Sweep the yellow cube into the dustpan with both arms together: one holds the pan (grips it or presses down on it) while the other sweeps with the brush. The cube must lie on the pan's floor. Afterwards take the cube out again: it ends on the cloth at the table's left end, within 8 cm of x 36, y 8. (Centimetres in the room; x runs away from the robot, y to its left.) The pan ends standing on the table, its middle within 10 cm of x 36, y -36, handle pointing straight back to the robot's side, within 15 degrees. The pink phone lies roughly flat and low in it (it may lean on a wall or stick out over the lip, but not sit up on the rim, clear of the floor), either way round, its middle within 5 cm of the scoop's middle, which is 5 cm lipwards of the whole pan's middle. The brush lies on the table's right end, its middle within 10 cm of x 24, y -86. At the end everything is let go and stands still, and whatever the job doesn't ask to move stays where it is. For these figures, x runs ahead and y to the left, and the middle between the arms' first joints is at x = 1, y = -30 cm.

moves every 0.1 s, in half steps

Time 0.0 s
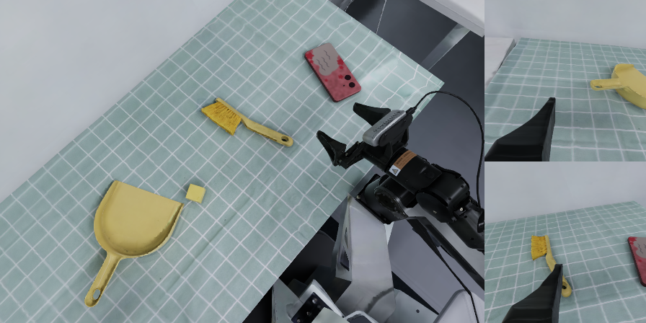C574 R548648316439536570577509563100 L438651200428535560563497578100

R490500509494498492500 L492500510492502499500
R483500517491498484500 L483498517482504498500
R469496529483494475493 L472494532472510496495
R458488536481492470493 L464484542466514499495
R449492537480488467492 L462484548463520498494
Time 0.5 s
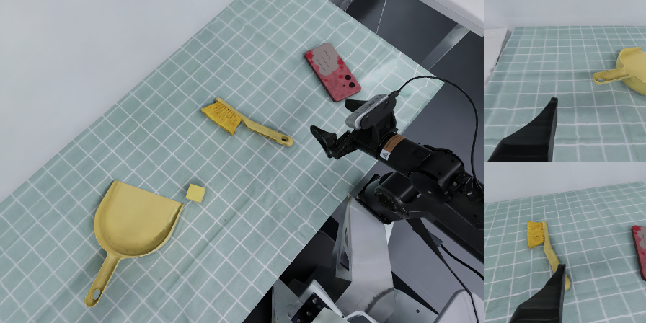C574 R543650320444555562577506563093 L435652204433550555567508574095

R446498534478486467495 L463486551461522495500
R445508530476484466493 L466492549462526493495
R445516523472484465494 L470498549465528490500
R445524517470484464492 L478506545466530488494
R445530511470482464494 L483512543467532484500
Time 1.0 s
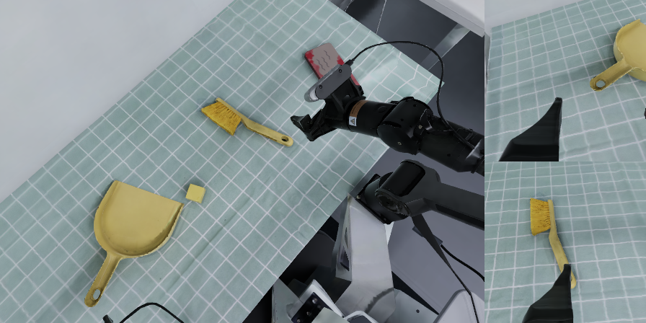C574 R532652325455578544571502570081 L429652213447568550580521555086

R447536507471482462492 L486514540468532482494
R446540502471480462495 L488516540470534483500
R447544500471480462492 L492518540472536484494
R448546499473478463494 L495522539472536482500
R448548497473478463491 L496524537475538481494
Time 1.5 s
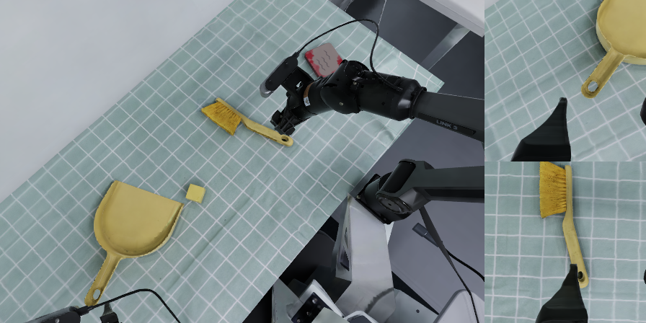C574 R521662326474594521562500579069 L426656221469584544594520528077

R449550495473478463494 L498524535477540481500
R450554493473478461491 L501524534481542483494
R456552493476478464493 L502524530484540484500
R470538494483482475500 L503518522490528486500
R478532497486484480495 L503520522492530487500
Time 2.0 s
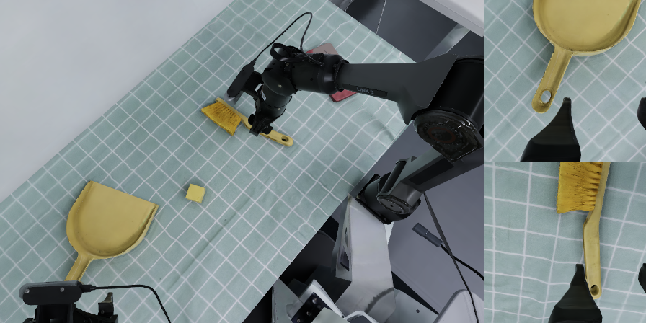C574 R512672325494600503551500586058 L426661228489592538599512501071

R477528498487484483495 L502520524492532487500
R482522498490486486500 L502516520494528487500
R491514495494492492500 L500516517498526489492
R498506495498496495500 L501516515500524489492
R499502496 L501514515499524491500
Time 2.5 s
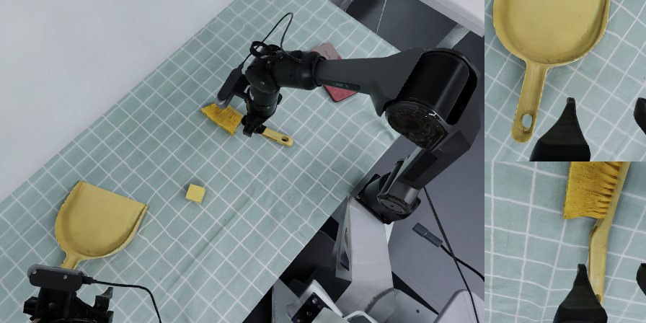C574 R509675326500600499547501588054 L425665231502593536598505482063

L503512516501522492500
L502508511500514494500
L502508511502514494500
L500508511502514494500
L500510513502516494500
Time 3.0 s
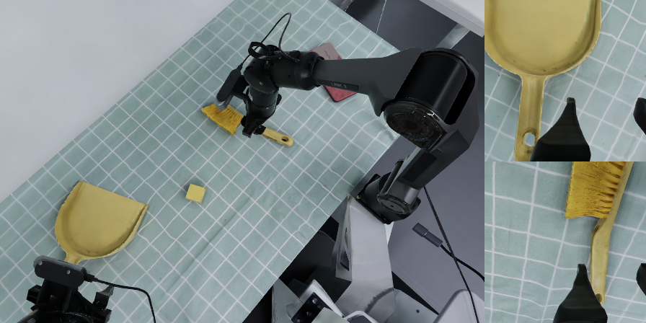C574 R509675325501600498546501589054 L425667234509593536595503470063

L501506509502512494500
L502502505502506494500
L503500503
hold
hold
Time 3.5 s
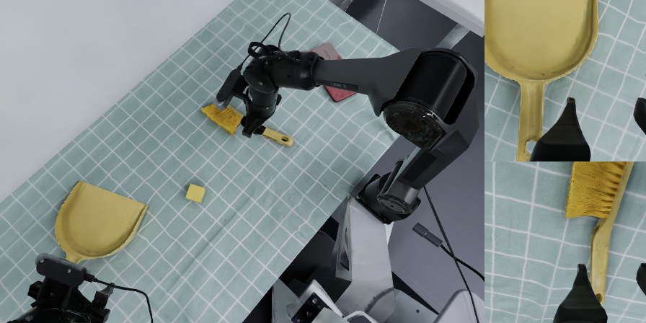C574 R509675325501600498546501589054 L425668234511593536594502467063

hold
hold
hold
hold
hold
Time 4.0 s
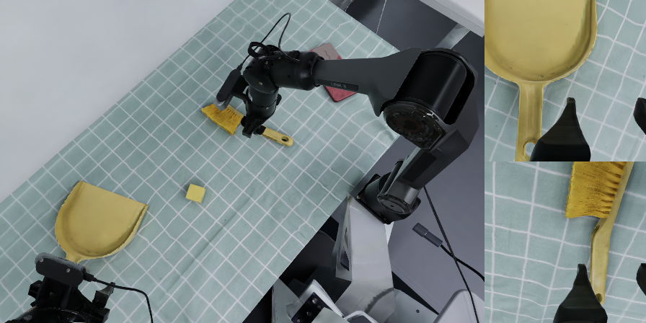C574 R509675325501600498546501589054 L425668235512592536594500467063

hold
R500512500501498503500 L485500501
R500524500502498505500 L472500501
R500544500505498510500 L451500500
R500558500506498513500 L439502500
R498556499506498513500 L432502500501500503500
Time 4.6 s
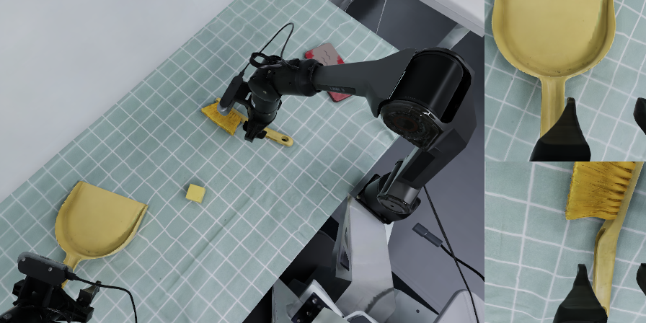C574 R510682325497600500545501589054 L416668235512592537595500467063

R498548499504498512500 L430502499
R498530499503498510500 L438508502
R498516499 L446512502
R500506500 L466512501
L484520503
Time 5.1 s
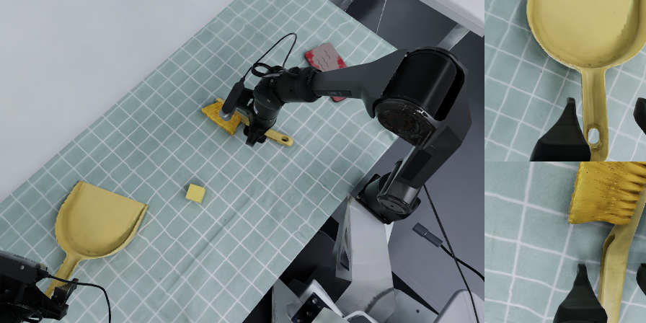C574 R509686325493600502543501590054 L405670236512592537595501468063

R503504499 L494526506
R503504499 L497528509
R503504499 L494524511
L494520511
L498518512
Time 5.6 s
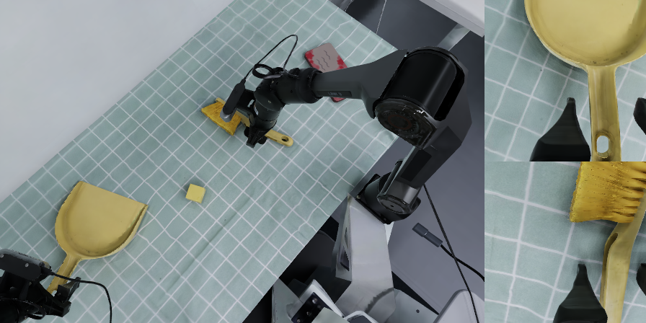C574 R509687324493600502543501590054 L404675237513592537595500468063

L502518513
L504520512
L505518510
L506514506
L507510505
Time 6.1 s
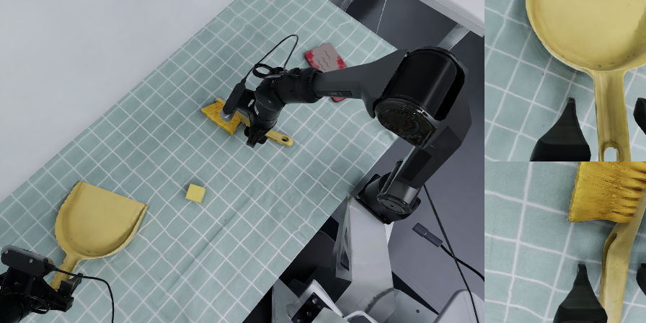C574 R509687324493600502543501590054 L404677238512592537595501468063

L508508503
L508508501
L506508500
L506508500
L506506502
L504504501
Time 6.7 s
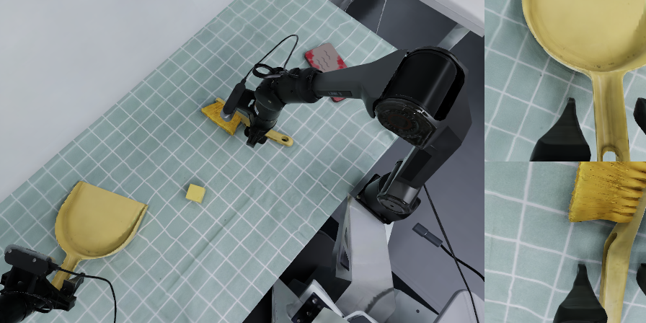C574 R509687324493600502543501590054 L405678238512592537594501467063

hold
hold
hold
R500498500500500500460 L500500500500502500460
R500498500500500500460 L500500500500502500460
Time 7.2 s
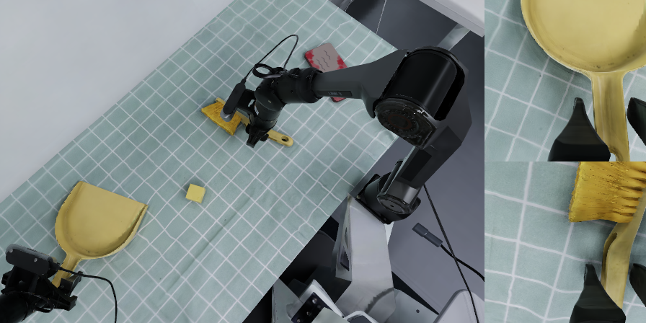C574 R509687324493600502543501590031 L405678239512592537594501467039

R500500500500500500460 L500500500500500500460
R500500500500500500478 L498500499500500500471
R500498500500500500478 L498500499500500500472
R500498500500500500478 L500500500500500500472
L498500499500500500472
R499488497 L507490498
R499478496501500498490 L516480497499504502490
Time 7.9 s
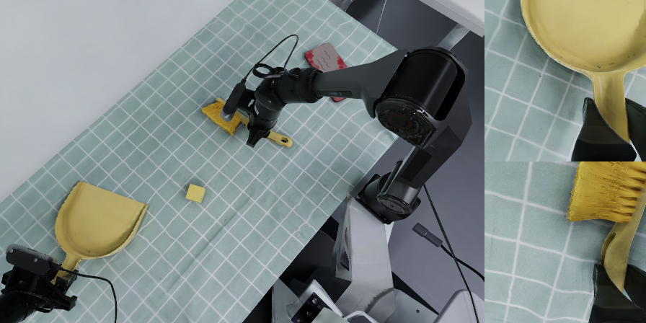C574 R509686324493600502544501590022 L405678238512592537594501467029

R497468480504498495490 L538474494499508502490
R492460463507498492490 L556470492499512502490
R485462446512496489490 L571474491499516502490
R483468439515496488490 L579482487497518501490
R483472435517496487490 L583488487497520503490
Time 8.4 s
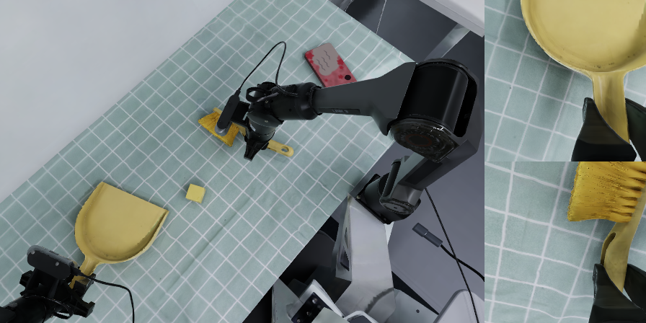C574 R509682316499600506541495591022 L416675237515592535592500460029

R483474433518496485490 L581492488498520506490
R483478433518498485490 L578492489498518506490
R486482438517498487490 L570492488499518504490
R489488458514500490490 L548492491501512504490
R491494465512500489490 L536496494501510504490
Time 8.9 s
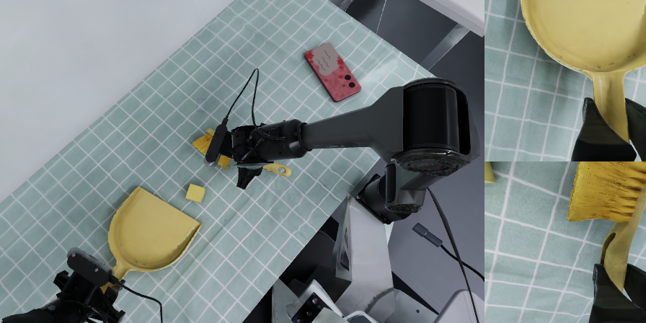C574 R506678302508598517536481591022 L433674235519593531586500449029

R492498468510498491490 L527500497501508504490
R492498468510498491490 L522502497501506504490
R493496472509498493490 L518500498499506504490
R494496481508500494490 L513498498499504504490
R495496485508500496490 L511498500
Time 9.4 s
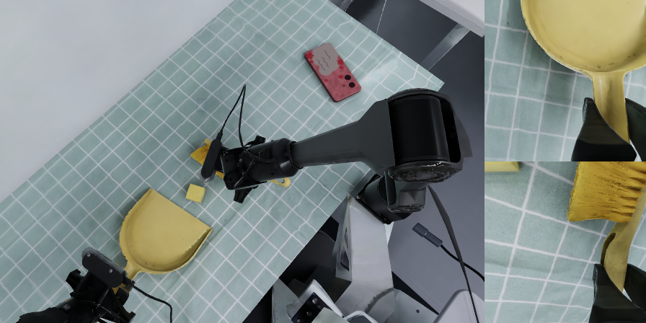C574 R505678296513597521534476591022 L437675235519594530584500446029

R495498485506500496490 L507500498
R495496485506500494490 L507500498501502504490
R495496485506500494490 L504500499
R495496485508500494490 L507502498
R496498492505500498490 L505500498
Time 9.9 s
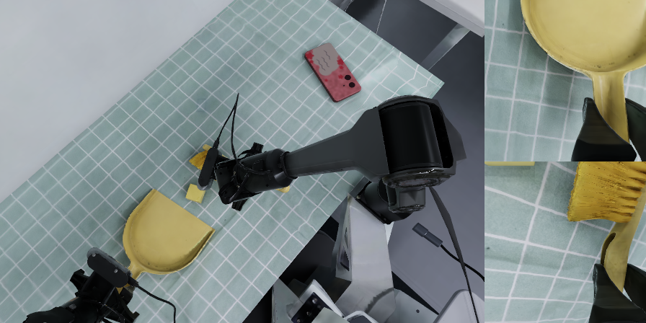C574 R505679292516596523532473591022 L438676235518594529584501445029

R497498497 L505498498
R497496501 L503498499
R497496501 L503498499
R497496501 L503496499
R497498501 L503496499
R497498501
hold
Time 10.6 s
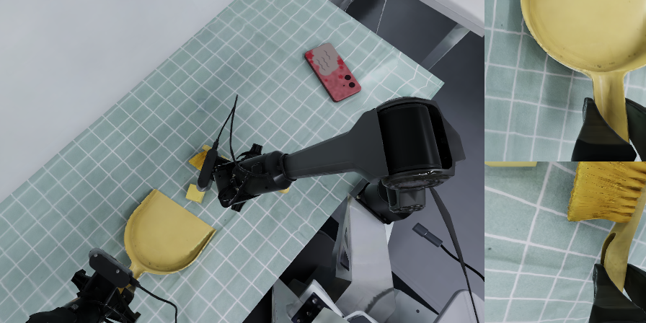C574 R504678292516596524532472590022 L438676235518594530583502445029

hold
hold
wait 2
R490500486
R482500473
R470500453497498501490
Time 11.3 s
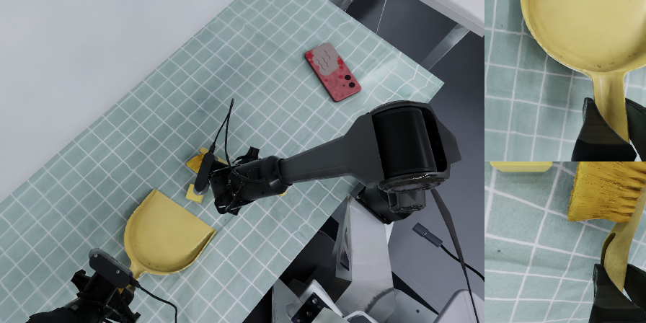C574 R502678290516595525532471590022 L438676234517594530583502445029

R464502441495498502490
R462504434490498503490
R462504432490500505490
R464504434487502506490
R464504434485502507490
